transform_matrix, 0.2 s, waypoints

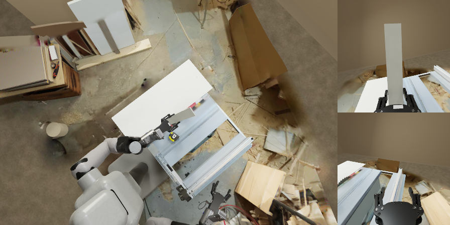R 469 -327 213, 93 25 -25, 26 -97 0, 70. L 494 136 272, 96 -4 -27, -8 -99 -14, 46. Camera 410 89 1201, 9 10 -99, 78 -63 0
right matrix: 0.246 0.260 0.934 0.469 0.064 -0.966 0.252 -0.327 0.967 -0.002 -0.254 0.213; gripper: 0.070
left matrix: 0.257 -0.082 0.963 0.494 -0.159 -0.986 -0.041 0.136 0.953 -0.143 -0.267 0.272; gripper: 0.046

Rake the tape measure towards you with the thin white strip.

left matrix: 0.360 -0.129 0.924 0.502 -0.157 -0.985 -0.076 0.166 0.920 -0.117 -0.374 0.262; gripper: 0.000
